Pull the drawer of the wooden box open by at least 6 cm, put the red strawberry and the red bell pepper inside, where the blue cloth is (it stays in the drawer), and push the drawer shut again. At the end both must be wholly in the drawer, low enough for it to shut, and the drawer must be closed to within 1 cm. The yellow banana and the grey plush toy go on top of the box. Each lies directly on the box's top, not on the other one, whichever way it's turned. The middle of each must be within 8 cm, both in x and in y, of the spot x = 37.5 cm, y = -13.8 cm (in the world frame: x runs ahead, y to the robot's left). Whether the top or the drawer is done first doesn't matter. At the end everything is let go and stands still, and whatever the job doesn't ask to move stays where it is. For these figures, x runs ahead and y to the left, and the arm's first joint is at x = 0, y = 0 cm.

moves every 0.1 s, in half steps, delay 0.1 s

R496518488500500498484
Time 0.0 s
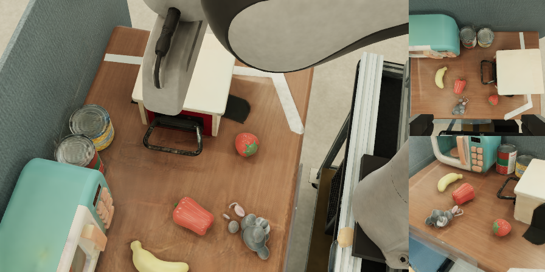C564 R493619332497600498523503597078e608535306

R490536475500500498485
R480576450499502494500
R472614425499504492505
R465650406498504488500
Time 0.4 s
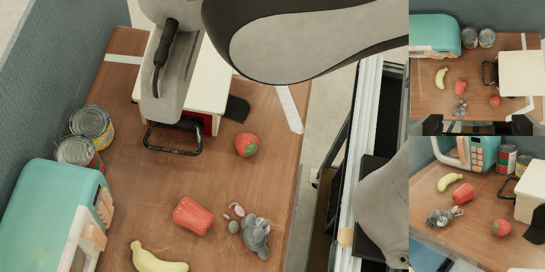C564 R492623328497600499523502597062e603534307

R462668397498506484500
R459674393495506483500
R457674393495506483500
R456674396495506483500
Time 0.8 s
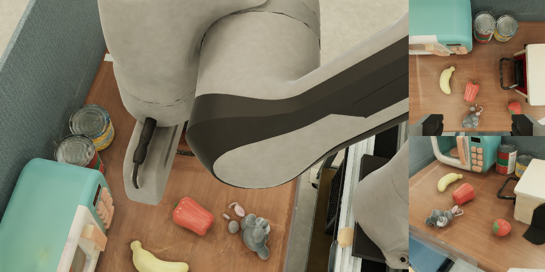C564 R487645313501600499524500597062e585530309

R453672394495508483500
R450662396493508483500
R448656401493508483500
R456630422496506486500
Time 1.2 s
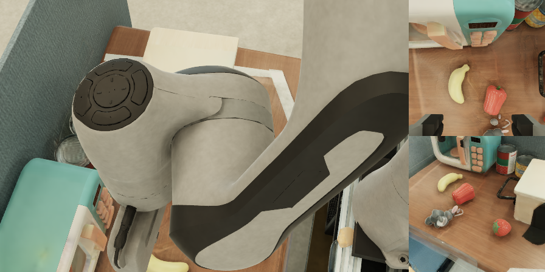C564 R482666299507600498526500596062e558531310

R465606441498504488500
R474570465499502492500
R483540482
R489518492
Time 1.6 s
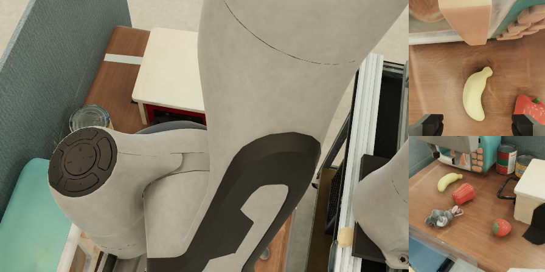C564 R479679292512599496528501596062e541536310

R493508497
R498508498
R500508498
R500508498
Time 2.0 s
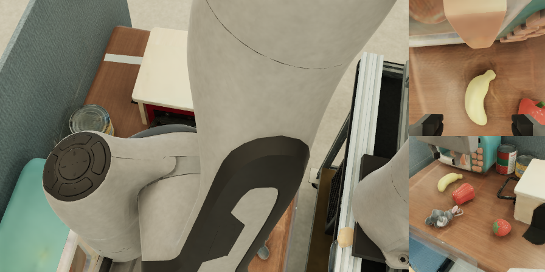C564 R478679292512599496528500596062e540536310

R500508498
R500508498
R498506498
R498504498
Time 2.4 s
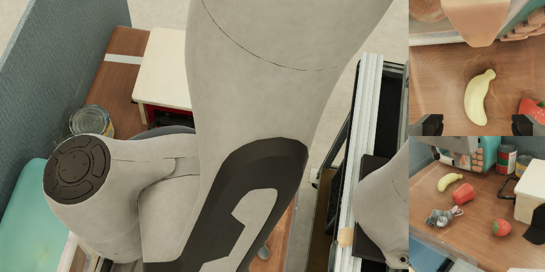C564 R478680292513599496528500596062e539537310

hold
hold
hold
hold
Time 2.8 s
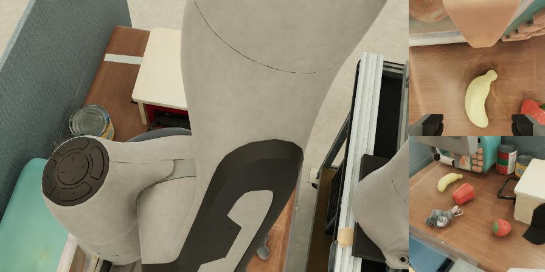C564 R478680292512599496528500596062e537537310

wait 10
R502514500
R502530500500502502500
R506554499
R510576500
R512582500
R512578502
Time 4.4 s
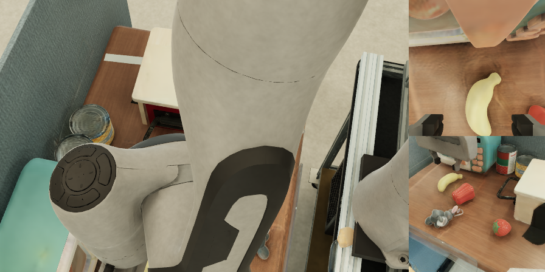C564 R478686291511599496529501596062e533540310

R508564501
R502552500
R496534499
R494520499
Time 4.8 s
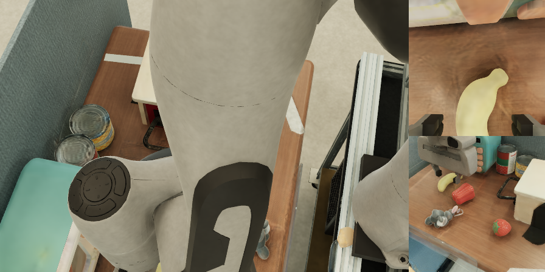C564 R480694291512599495529501596062e526544310

R492512499
R494508501
R494508503
R496508503
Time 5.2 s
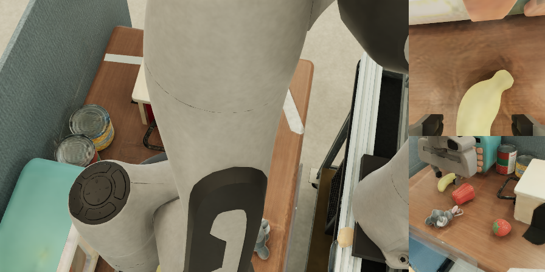C564 R480695291512599495529501596062e525545310

R496508503
R496506501
R498506498
hold
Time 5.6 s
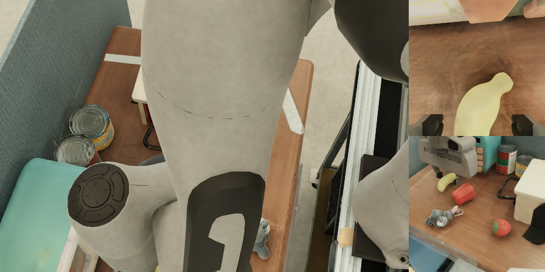C564 R479696291512599496529500596062e524546309

hold
hold
hold
hold
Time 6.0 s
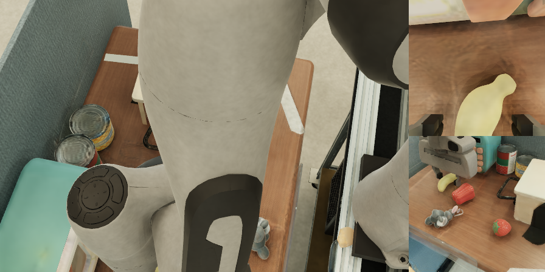C564 R479696291512599496529500596062e524546309

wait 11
R500498502500500500495
R500498502500500500495
R500498502500500500493
R500498502500500500493
R500498502500500500493
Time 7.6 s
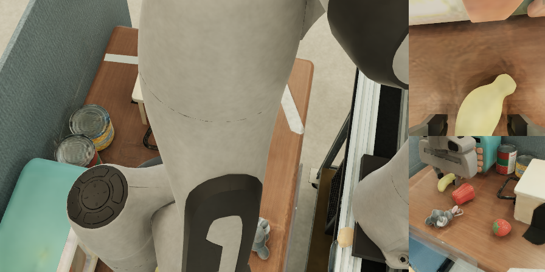C564 R479696291512599496529500596049e524546309

R500498502500500500493
R500498502500500500493
R500498502500500500493
R500498500500500500493
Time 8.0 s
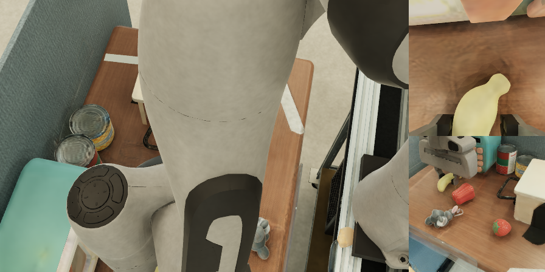C564 R479696291512599496529500596039e524546309

R500498500500500500493
R502498500500500500495
R502498500500500500493
R502498500500500500506
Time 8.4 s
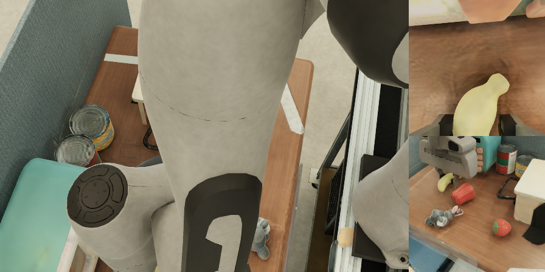C564 R479696291512599496529500596037e524546309

hold
hold
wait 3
R498476500
R496454501
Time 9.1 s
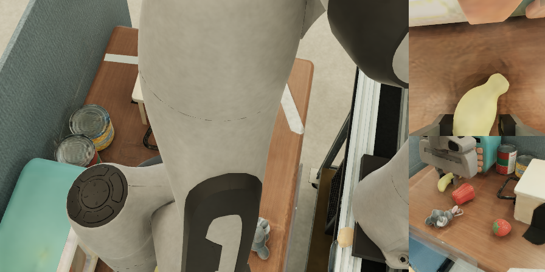C564 R479696291511599496529500596037e525545309

R505416519498504502500
R516384536497508505500
R536370575496522511500
R555366605492534515500
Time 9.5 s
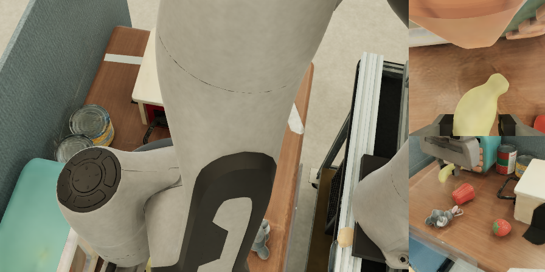C564 R477684295508600495533502594037e535539311

R565382634491548518500
R570398649490560516500
R559418657489572510500
R545434659489580506500
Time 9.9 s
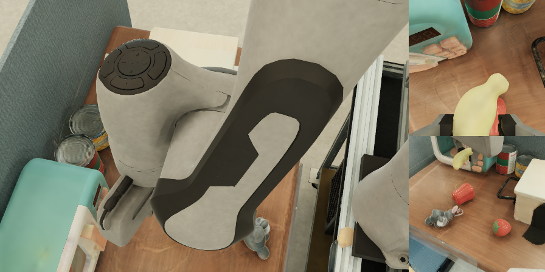C564 R484668317498600491558509581037e556531313

R525452662488590500500
R509466663485598496500
R492482661486606490500
R474494662485610484500
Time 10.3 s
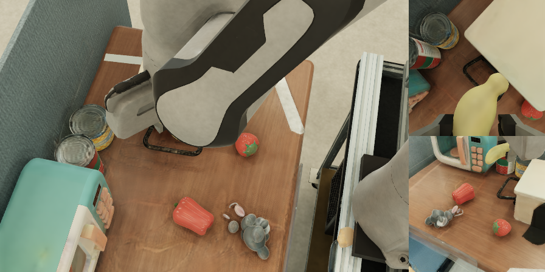C564 R489661343492599489589512544037e565529316

R459510656489604479500
R450532649490598475500
R453556615493574479500
R458572581493552481500
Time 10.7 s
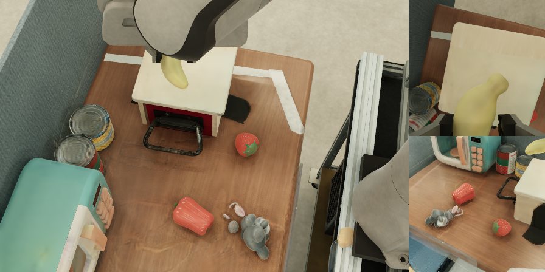C564 R486659366493599490600506493037e561530322

R466576544494528487500
R475572520497512490500
R479552509497504494500
R483534507
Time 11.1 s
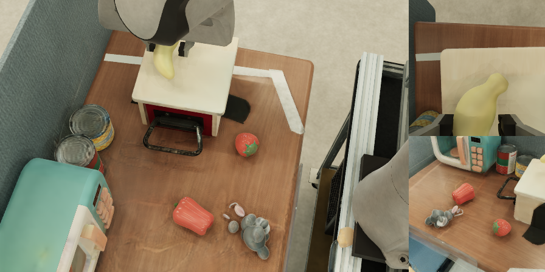C564 R484667370498599488598500482037e552533328

R483520505
R483514505
R483514505
R484514504
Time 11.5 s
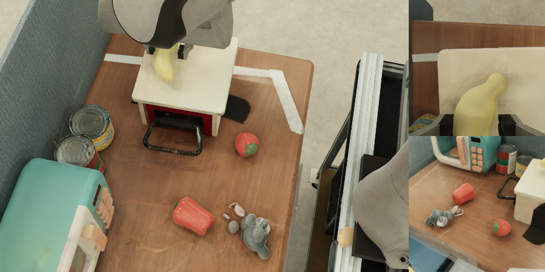C564 R483668371498599488598500482037e549534330

R488514502
R492512499
R496506499
R498502498
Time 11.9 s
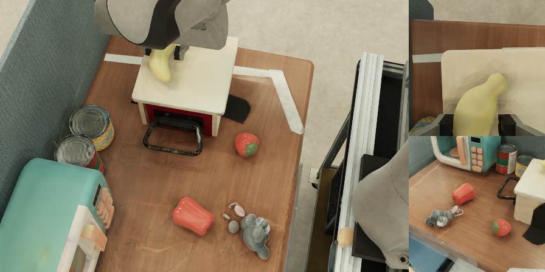C564 R482670371499599487598499482037e547535331

R500496498
R502494500
R502494500
R502494500
R502494500
R502494498
R502494498
R502494498
R502494498
